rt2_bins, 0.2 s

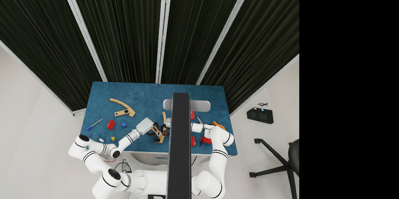R 340 -54 112, -57 40 -72, 47 88 12, 27, tips -9 77 132, -8 127 138, -15 90 84, -33 89 79, -52 94 76. L 330 16 197, -5 -67 -74, 78 -48 39, 39, tips -7 62 136, -5 123 143, 6 84 87, 23 85 82, 42 91 79. Camera -11 51 1268, 48 1 -88, 4 -100 1

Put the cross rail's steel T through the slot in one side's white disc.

0 128 130 129 130 133 127 255 128 128 128 128 128 128 128 128 128 128 128 128 128 128 128 127 123 126 128 127 127 160 128 128 128 128 128 128 128 128 128 128 128 128 128 128 128
